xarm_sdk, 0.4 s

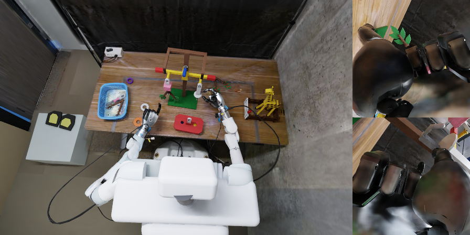R 539 -119 197, 22 97 10, -98 22 1, 26, tips -27 -143 238, -26 -179 240, -7 -144 142, 13 -145 137, 32 -150 128. L 451 206 104, 82 2 -57, 54 -30 78, 86, tips -45 122 233, -46 222 234, -12 152 144, 5 158 133, 24 163 123. Camera -47 28 1254, 36 2 -93, 6 -100 0
right.set_servo_cartesian([538.8, -118.9, 196.6, 5.6, 84.3, 82.8])
right.set_gripper_position(235)
right.move_thumb(-26.9, -143.4, 238.2)
right.move_index(-26.1, -178.6, 239.6)
right.move_middle(-7.4, -143.9, 141.8)
right.move_ring(12.7, -145.4, 137.0)
right.move_little(32.0, -150.1, 128.3)
left.set_servo_cartesian([451.3, 206.0, 104.3, 125.9, -14.8, 80.7])
left.set_gripper_position(767)
left.move_thumb(-44.8, 121.6, 233.3)
left.move_index(-46.1, 222.3, 233.5)
left.move_middle(-12.2, 152.4, 144.1)
left.move_ring(5.4, 158.3, 132.9)
left.move_little(23.9, 162.6, 123.2)

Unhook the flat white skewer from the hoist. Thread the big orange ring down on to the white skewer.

right.set_servo_cartesian([538.9, -118.9, 196.6, 5.3, 84.2, 82.5])
right.set_gripper_position(233)
left.set_servo_cartesian([432.2, 237.8, 92.5, 135.5, -1.6, 85.4])
left.set_gripper_position(790)
left.move_thumb(-44.5, 122.4, 233.5)
